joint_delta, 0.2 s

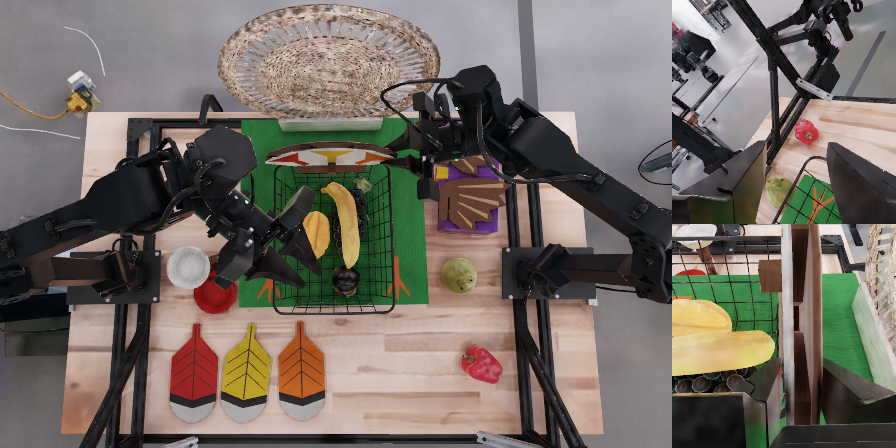R joints -44 85 73 -31 -35 -30, 208 -99 258, -1 82 -57, 100 1 1, 15. L joints 20 91 99 -42 55 65, 0 34 396, -61 -72 -33, -49 67 -56, 30. Camera -2 -3 920, 13 -1 -99, 0 -100 1

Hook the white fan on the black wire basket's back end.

R501499488513501505485 L500500500500500500501
